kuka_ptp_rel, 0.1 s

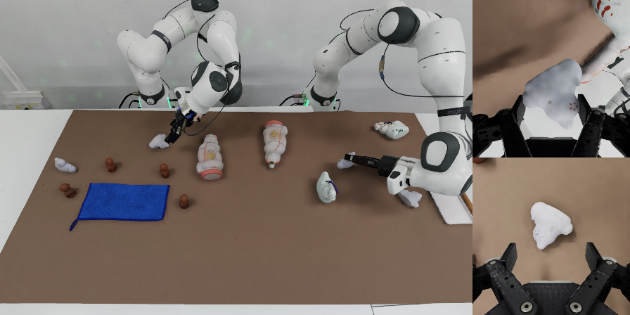R joints -51 -79 83 -139 40 95 92, 322 -283 73, -7 -60 -80, -99 13 -1, 85. L joints 32 32 -29 -98 -16 76 7, 448 412 80, -64 -58 -50, 29 -78 55, 66. Camera 1036 -40 875, -59 2 -80, 1 100 2

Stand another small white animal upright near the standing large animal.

R: GRIP(85.2)
L: PTP_REL {A1 -0.04, A2 0.36, A3 0.08, A4 -0.10, A5 0.08, A6 0.65, A7 0.21}
L: GRIP(25.4)
